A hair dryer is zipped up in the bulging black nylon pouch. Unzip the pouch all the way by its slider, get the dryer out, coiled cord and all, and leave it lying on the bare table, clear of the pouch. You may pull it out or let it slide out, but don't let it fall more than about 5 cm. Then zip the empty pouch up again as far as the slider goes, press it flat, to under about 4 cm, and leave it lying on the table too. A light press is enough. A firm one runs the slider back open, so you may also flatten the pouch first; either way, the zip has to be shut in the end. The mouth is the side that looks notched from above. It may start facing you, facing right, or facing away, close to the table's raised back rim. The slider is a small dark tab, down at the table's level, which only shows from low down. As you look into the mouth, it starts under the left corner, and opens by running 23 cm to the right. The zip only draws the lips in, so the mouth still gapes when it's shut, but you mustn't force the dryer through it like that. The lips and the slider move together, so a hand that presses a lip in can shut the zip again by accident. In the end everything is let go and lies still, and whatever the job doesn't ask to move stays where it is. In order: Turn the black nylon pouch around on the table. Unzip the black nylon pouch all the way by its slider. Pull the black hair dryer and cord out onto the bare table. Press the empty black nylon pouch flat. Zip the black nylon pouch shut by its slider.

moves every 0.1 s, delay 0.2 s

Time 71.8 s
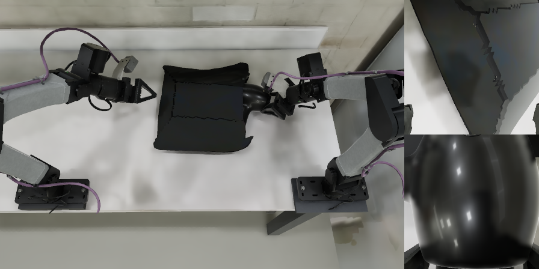C566 R557727378439575524535499594067 L466705373572566520568437461089

L526498512508498517500
L530498510508499518495
L530499510508499519495
L526498511507499517500
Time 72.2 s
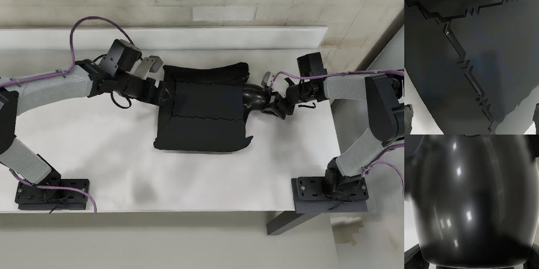C566 R557727378438575524535499594067 L479705373560578521576454454088

L529499508508500518500
L529500506508500520500
L526499508508499517500
L528499506508500518500
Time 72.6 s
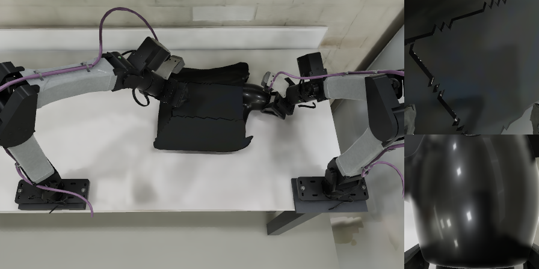C566 R557727378438575524535499594067 L491705374546586523581471449085

L526500506508500521500
L524499508507500518500
L519505505507500517500
L512512502506500517500
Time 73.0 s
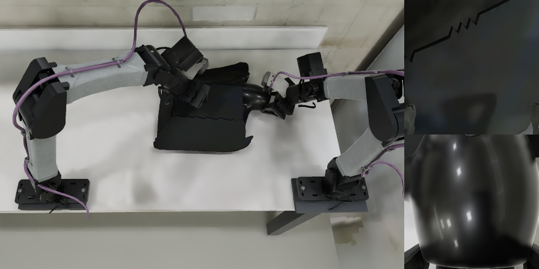C566 R557727378438575524535499594067 L504705375534590527581486444085

L506518504505499513500
L501523505504499509500
L492518505503498506500
L492510506503498503500
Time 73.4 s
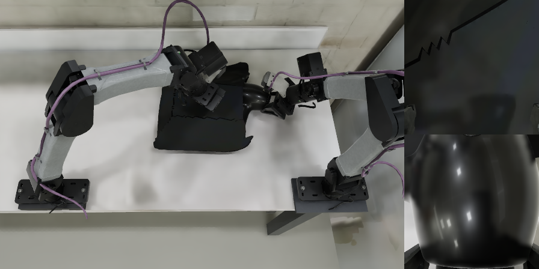C566 R557727378438575524535499594067 L509709374524593528581497442085

R506501502500498499490 L488507507503499502500
R512500504500496499490 L483504508503499501500
R517500505500493499490 L476502508503499501500
R521502504500492500490 L469502508503499502500
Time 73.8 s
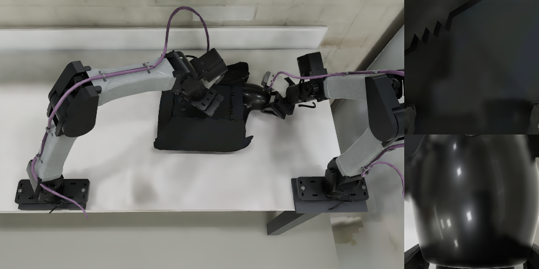C566 R557726379438575524534498594067 L507714374522593529581499442085

R520506500499490499490 L467504506502499503500
R517509497498490499490 L470505505501499504500
R513509495498490499490 L474505504501500504500
R509510492497492499490 L480505503501500505500
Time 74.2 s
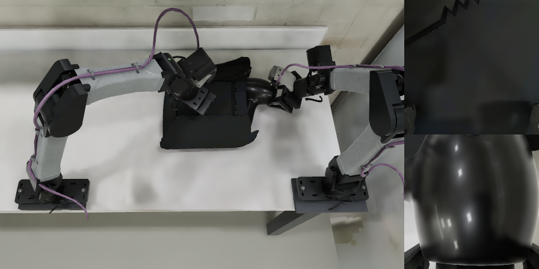C566 R562724383437574523530496595066 L501713375524592530582498442085

R509510491497492499490 L480505503501499505500
R509510490497492499490 L479505503500499505500
R510511491497492499490 L476505503500499505500
R510511490497492499490 L474505503500498506500
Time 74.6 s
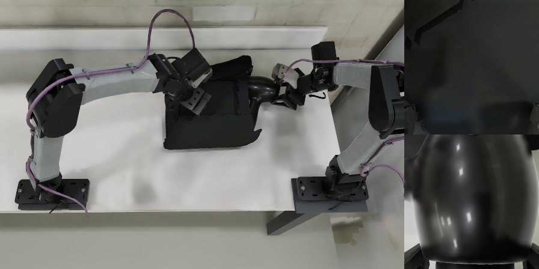C566 R564724385436574521527495596066 L499714375526592531581497441085

R510512490496492499490 L474506503500499506500
R508512489496492499490 L477506503500499506500
R506512488496493499490 L479505503500499506500
R504512486495494499490 L482505502500499507500
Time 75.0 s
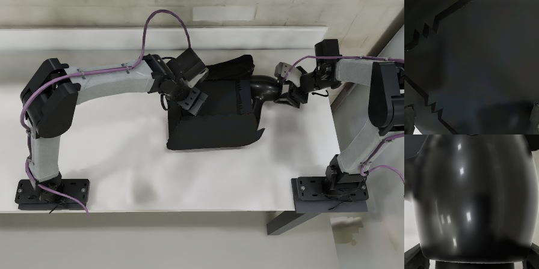C566 R566723386436574520524494597066 L496714375526592530581496442085

R504512486495495499490 L483504502501499507500
R503513486495495499490 L483504502501498506500
R503513486495495500490 L483504502501498506500
R502511487496496499490 L484504502501498506500
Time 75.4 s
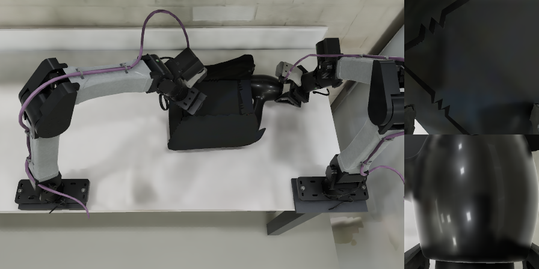C566 R567724386435574520522494597066 L496714375526592530581496441085

R501508488497496499490 L487504502501499506500
R499505491498497499490 L490503501500499505500
R499504492498497499490 L492503501500499504500
R499504493 L493503501500499503500
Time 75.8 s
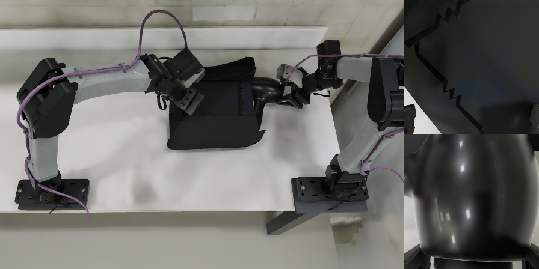C566 R568725385435574517521495598064 L494714375524592531581499442085

R499503494 L495503501
R499503495 L497503500
R499503495 L498503500
R499503495 L498503500
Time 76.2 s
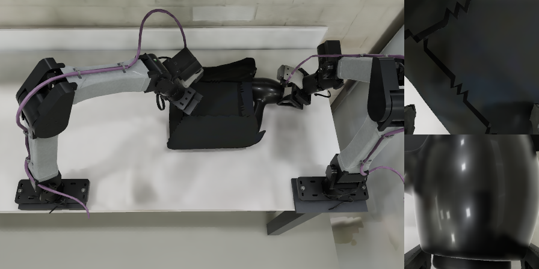C566 R568726385435575516520495598064 L493714375522592531582500442085

R499502495 L499502500
R499502496 L499502500
R499502496 L499502500
R499502496 L499502500
R499502496 L499502500
R499502497 L499502500
R499501497 L499502500
R498501498 L500502500
R498501498 L500502500
R499501498
R499500498
R499500498
R499500498
R499500498
R499500498
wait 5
L500488499
L501474499
L504472494502494500486
L511471490505488497486
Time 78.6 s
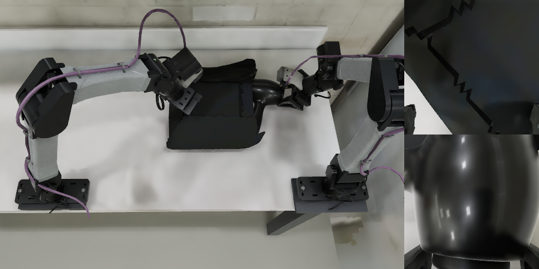C566 R568727383436575515518496598063 L491714375519593530582502443085

R488498503 L520476484509482493481
R475498503501502501490 L530478479512478489488
R463497504502503501490 L534480478513476487481
R458494508504505501490 L538482479513474484487
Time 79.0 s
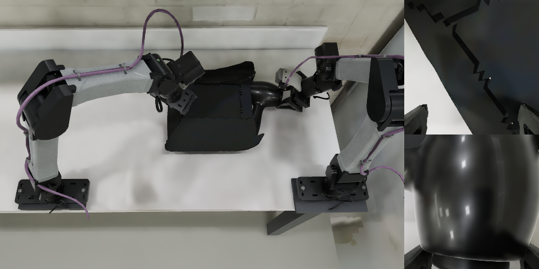C566 R566728381436576511517499599063 L487713371504593537588515455060

R458492512505507502490 L540485479513473482481
R457492513504508502490 L543485479513472480488
R455491514504508503490 L544486476513472478481
R455491515504509503490 L543487474512472478487
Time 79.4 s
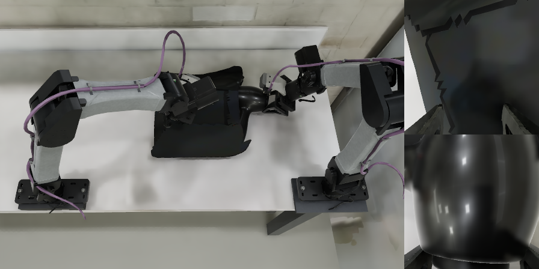C566 R553728378437577510515499599062 L489712366491585552595523479037

R455491517504509503490 L539488473511472479481
R455491519505510504490 L536489472510472480488
R467491522505509504490 L530490478506479481493
R468491524506510504490 L525491477505480483487
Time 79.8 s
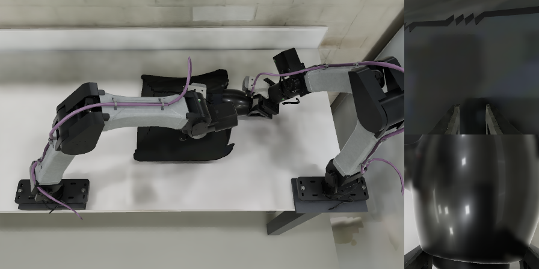C566 R541728374438578509515501599062 L496712360482576562598519506013

R469490526506510504490 L523491478504481483488
R468490526507509504490 L524492475504482484500
R475490527508509504490 L521493476502488485500
R478490528508509504490 L517493480500492486500
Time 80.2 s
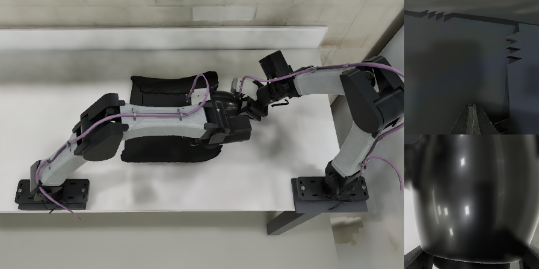C566 R533729373438578508516503599061 L499711357473571565596514524000

R478490528507509504490 L520494483497495485500
R477490528508509504490 L523494484496497484500
R478490528508509504490 L525495484496498484500
R478490528508509504490 L527496485496499483500
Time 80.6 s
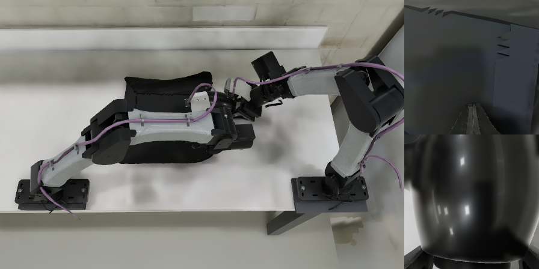C566 R529729373439579508517503599061 L497711356467568566594516530000

R478490528508509505490 L527498486496500484500
R479490528509508505490 L519499490496500488500
R482490528509508504490 L509499497497499493500
R484490528509508504490 L503498500498499496500
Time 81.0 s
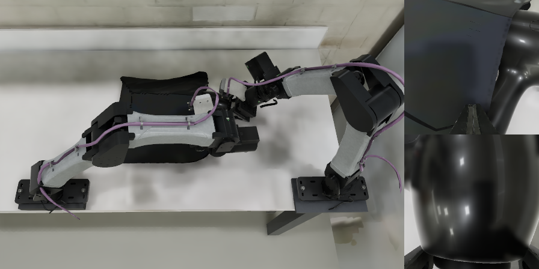C566 R526729372439579508518503598060 L503710353476572565595505530000

R487490528509507504490 L500495502
R489490528510507504490 L497493503
R490490529510507504490 L497493503
R490490528510507504490 L497493503
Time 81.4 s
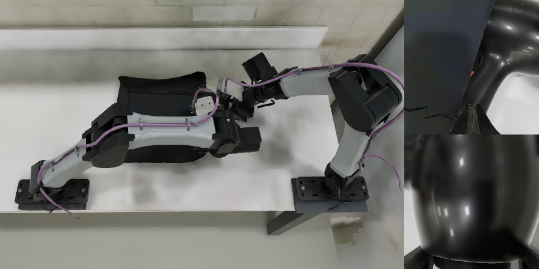C566 R524729372439579508519504598060 L504712351478575563595502531000

R490490528510507504490 L497493503
R491490528510506504490 L497493503
R493490527510505504490 L497493502
R495490524509505503490 L497494502
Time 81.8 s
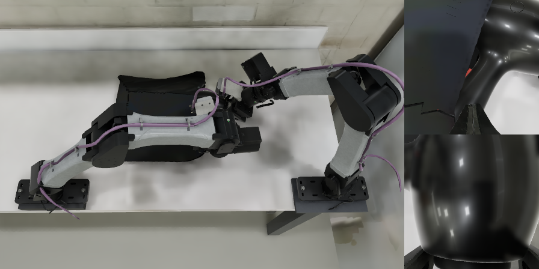C566 R523729373439578509520504598060 L504712351478575563595502531000

R496490520508504503490 L498495502
R496490516507503503490 L498497502
R496490513506501503490 L499499501
R497491510504501503490
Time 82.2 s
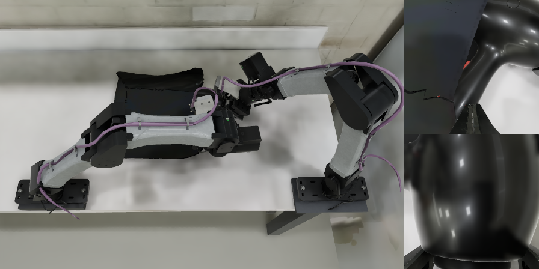C566 R522729375439578514523501597060 L504710352478574564595502531000

R496491506503499503490
R496492505503499503490
R497492505503499503490
R496492504502499503490
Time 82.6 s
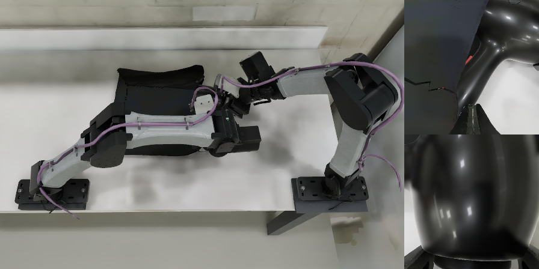C566 R522728377439578517525499597060 L504710352478574564595502530000

R496493503502499503490
R496493501501498502490
R497495500
R497496499
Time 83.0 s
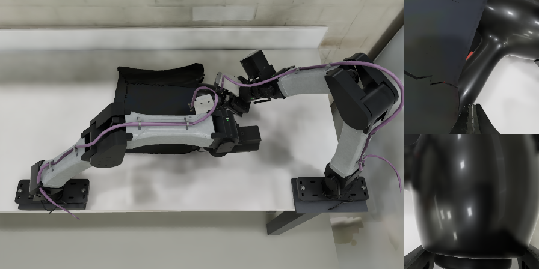C566 R522728379438577518525497597060 L504710352478574564595502531000

R498497497
R499498496
R499498496
R499498496
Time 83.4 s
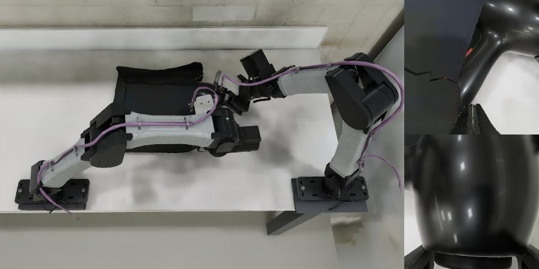C566 R522727379438576519525497597059 L504710352478574564595502531000

R499499496
R499499496
R499499496
R499499497
R499499497
R499499497
R499499498
R499499498
hold
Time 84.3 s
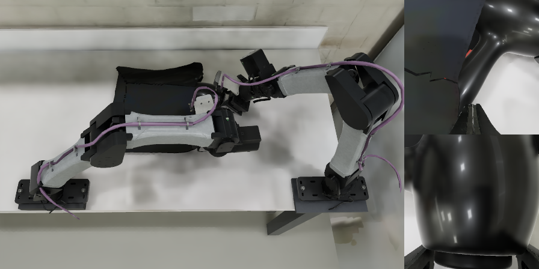C566 R521727379437576518524497597059 L504710352478574564595502530000

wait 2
R501501500
R501503500
R500504500500500500514
R500504499500500500508
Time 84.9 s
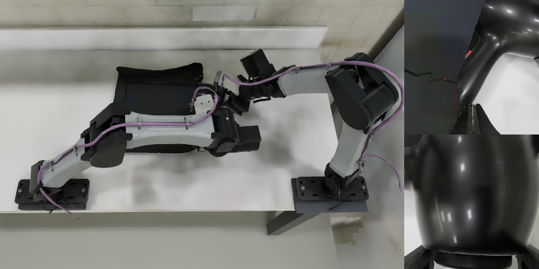C566 R521727379437576517524498597059 L504710352478574564595502530000

R500504499501500500529
R505510500500502497520
R509516499499503495512
R511520498498504493500
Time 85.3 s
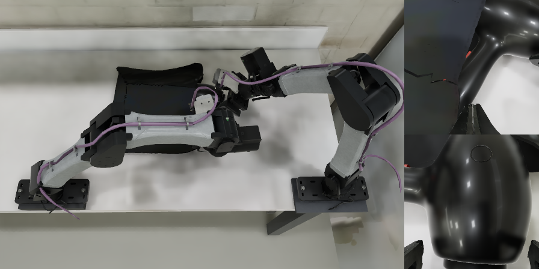C566 R519723379432571517522497598088 L504710352478574564595502530000

R511520497497504493500
R511520497497504493500
R511519496497503494500 L499505502
R509517496497502495500 L499509504
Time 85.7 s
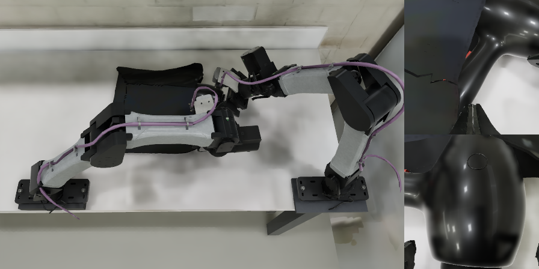C566 R519723380433572519523496597088 L504710352478574564595502530000

R504512497497501497500 L498514506
R500505499498501500500 L497517507
R494501501500501504500 L497517506
R490500502500501506500 L500513504
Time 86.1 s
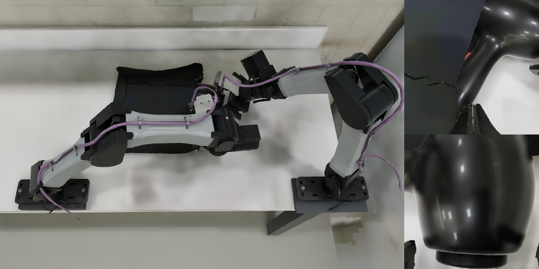C566 R521728379437575519524496597088 L503712353477574564595503531000

R487500503501500507500 L500511503
R486498503501500508500 L500509503
R487495501501499507500 L499511503
R487494500500499507500 L499511504
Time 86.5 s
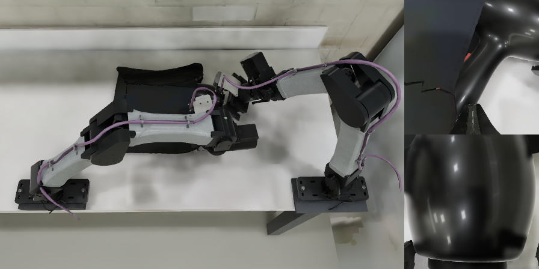C566 R520729380435573521526496596088 L503715355478574564595502531000

R488494498500498507500 L498512504
R489495497499498506500 L497511503
R491495497499498505493 L498509502
R491495496499498504493 L499506501
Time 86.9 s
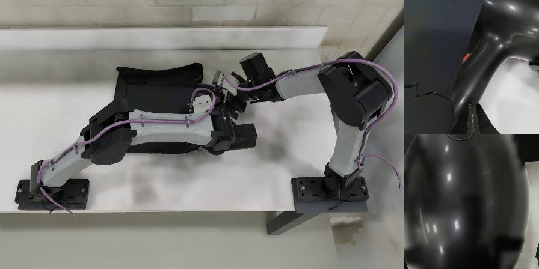C566 R519729381433571522527496596088 L503716356478574564595502531000

R492495496499498504492 L499505500
R493495498499498504500 L498505500
R493495498500498503500 L498505500
R494496499 L498504500
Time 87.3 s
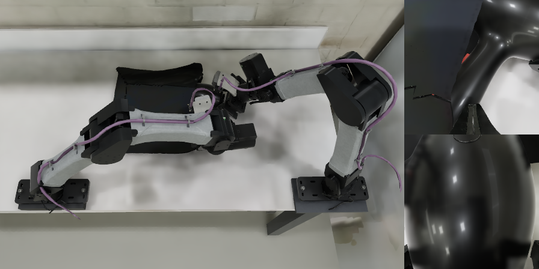C566 R518729380432570521527497596079 L503717356478574564595502531000

R496497500
R498498501
R500499501500500500493
R500499501500500500493
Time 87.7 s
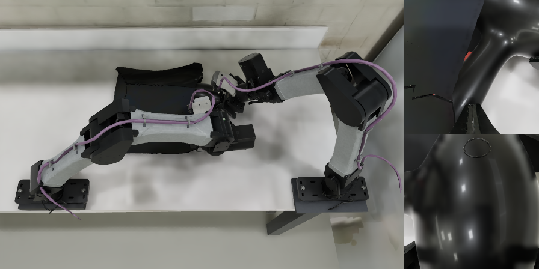C566 R517728380430569520526498597079 L502719356478574564595502531000

R500499501500500500486
R500499501500500500493
R500499501500500500493
R500499501500500500493
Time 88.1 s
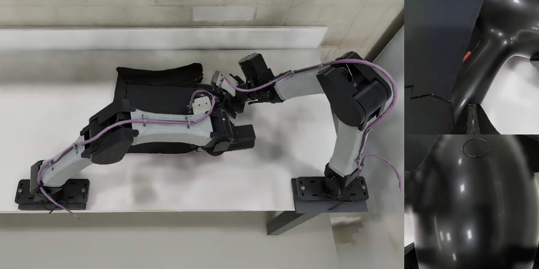C566 R517728380430569520526498597077 L502719356478574564595502531000

hold
hold
hold
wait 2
R508500501500499500490
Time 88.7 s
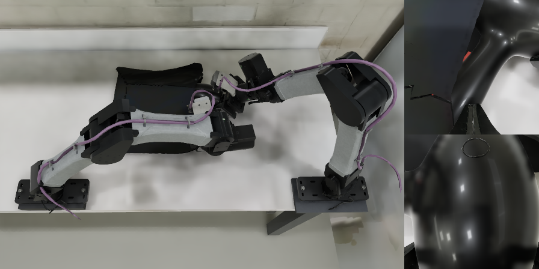C566 R517728380431569520526498597077 L502719356478574564595502530000

R516500501500498500490
R521500500500496500490
R527500499500496500490
R529500498500496500490
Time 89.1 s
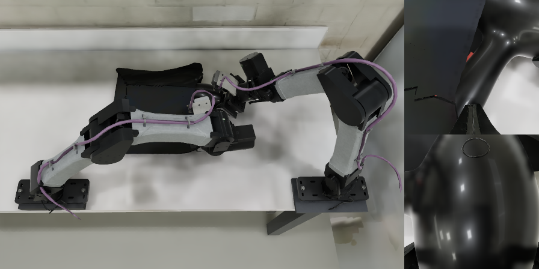C566 R518728381430569519524498597077 L502719356478574564595502530000

R531500495499496500490
R532500494499495499490
R532500492499495499490
R532500491499495499490
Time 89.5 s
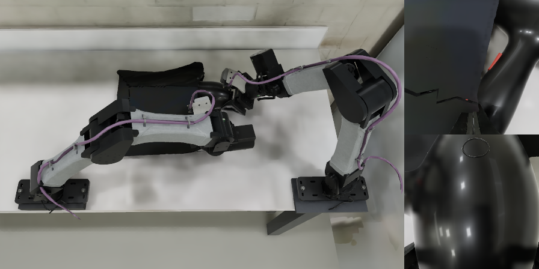C566 R526728383428568517520497598077 L502719356478574564595502530000

R531500490498495499490
R523500489498497499490
R521499488498497499490
R520499488498497499490
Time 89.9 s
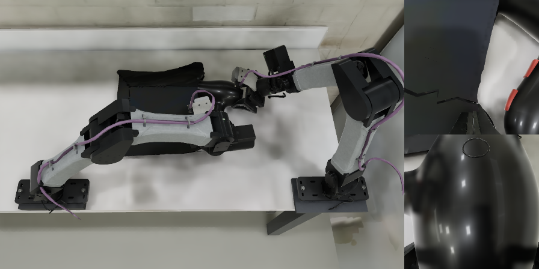C566 R534728385428568515516496599077 L502719356478574564595502530000

R521500489497497499490
R517500489497498500490
R514499488497498500490
R513499489497498499490
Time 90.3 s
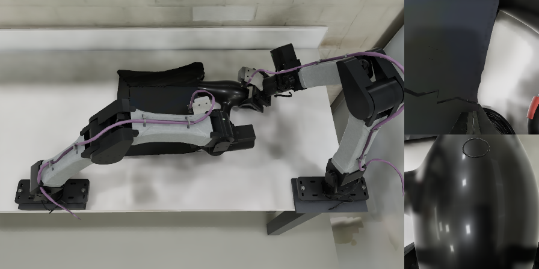C566 R538728385428568513514496599077 L502719356478574564595502530000

R515499489496498499490
R516499489496499499490
R516499490496499499490
R513499490497499499490
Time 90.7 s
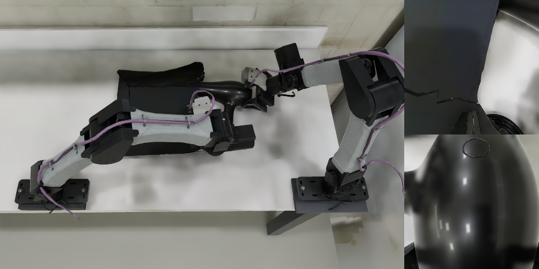C566 R540728385427567512512495599077 L502719356478574564595502530000

R510499491497500499490
R507499491497500499490
R507499491496501499490
R506499491496501499490
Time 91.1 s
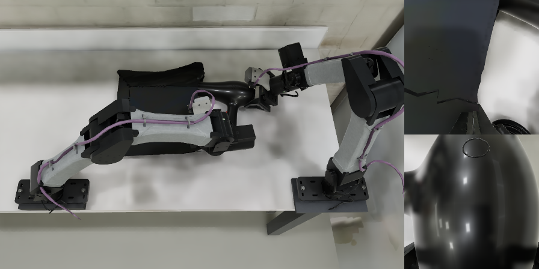C566 R542728385427567511510494599077 L502719356478574564595502530000

R506499491496501499490
R505499491496501499490
R503499493
R501499494
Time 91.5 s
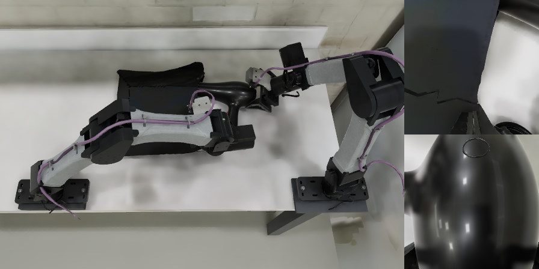C566 R543728384428568511511496599077 L502719356478574564595502530000

R499499496
R499499498
R498499499
R498500500
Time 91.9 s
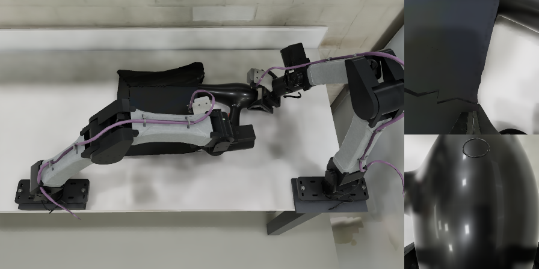C566 R544728383429569510511498599077 L502719356478574564595502530000

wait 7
R511500499500498501490
R523500500500497501490
R534500501500496500490
R538500503501495499490
